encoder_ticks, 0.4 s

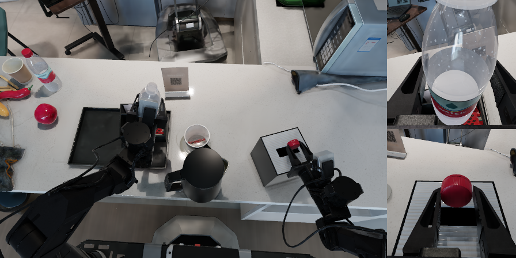R joints 4 89 -13 -68 14 -3, 346 -261 194, 93 33 -16, 33 -94 0, 32. L joints -34 102 -54 -43 35 12, 434 162 269, 99 4 -12, 0 -96 -26, 60. Camera 67 18 855, 44 2 -90, 6 -100 0
2094,3056,1900,1273,2208,2015,32,1660,3209,1438,1555,2446,2187,60

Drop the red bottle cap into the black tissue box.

2096,3057,1900,1272,2205,2017,0,1739,3172,1480,1574,2472,2096,19
